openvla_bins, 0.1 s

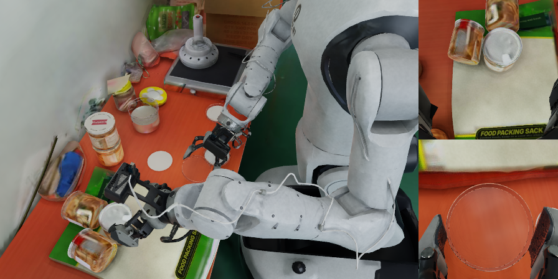R -36 85 1012, -58 81 5, -81 -58 6, 89. L -169 153 738, -77 17 62, 34 -71 62, 120. Camera 892, 0 -65 -76

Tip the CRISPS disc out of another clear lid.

134 135 132 122 134 125 174 128 128 128 128 128 128 255
